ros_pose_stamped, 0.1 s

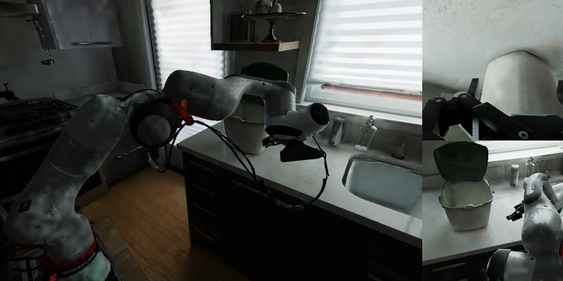R 778 -179 126, 44 59 -68, -81 59 0, 89. Camera 23 -579 557, 61 66 -45, 73 -69 -2
pose: {position: {x: 0.7784, y: -0.1792, z: 0.1258}, orientation: {x: -0.415, y: 0.817, z: 0.179, w: 0.358}}
gripper: {position: 0.0888}

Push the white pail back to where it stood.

pose: {position: {x: 0.7712, y: -0.1806, z: 0.1261}, orientation: {x: -0.420, y: 0.820, z: 0.177, w: 0.347}}
gripper: {position: 0.0878}
